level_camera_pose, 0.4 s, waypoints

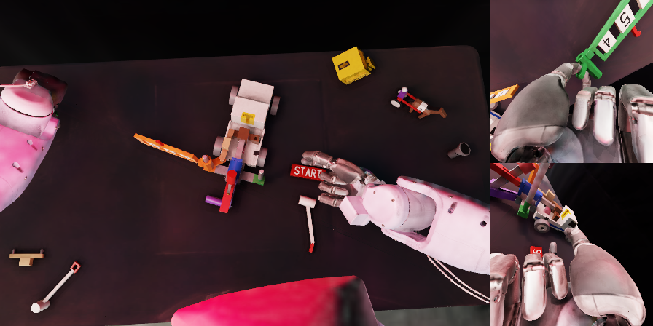R 129 863 186, -93 8 36, -6 -100 7, 33, tips -53 -68 200, -49 -109 200, -28 -75 101, -8 -76 93, 11 -84 84. L -407 869 285, -34 93 -16, -22 9 97, 9, tips -43 86 191, -43 103 190, -28 79 97, -7 80 91, 12 87 82. Camera 946, 0 98 20, 100 0 0
R532716297407508536494400507033t500500500i500500500m500500500r500500500l500500500 L398717321466593484478509597009t500500500i500500500m500500500r500500500l500500500

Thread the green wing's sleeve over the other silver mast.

R532716297407508536494400507034t500499500i500501500 L399714317474594479475514596000
